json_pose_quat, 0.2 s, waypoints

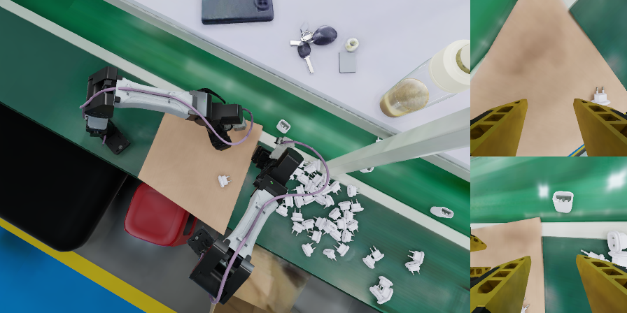R 388 -174 101, 43 42 -80, 43 -87 -23, 65. L 308 -11 70, 4 -24 -97, -38 -90 21, 64. Camera 198 -199 967, 11 11 -99, 75 -67 0
{"right": {"position": [0.388, -0.174, 0.101], "rotation": [0.173, -0.931, -0.181, -0.265], "gripper": 0.065}, "left": {"position": [0.308, -0.011, 0.070], "rotation": [0.116, 0.974, -0.188, 0.045], "gripper": 0.064}}

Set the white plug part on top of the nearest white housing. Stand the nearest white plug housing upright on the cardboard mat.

{"right": {"position": [0.325, -0.181, 0.094], "rotation": [0.124, -0.985, -0.047, -0.113], "gripper": 0.064}, "left": {"position": [0.385, -0.024, 0.085], "rotation": [0.200, 0.907, -0.328, 0.174]}}
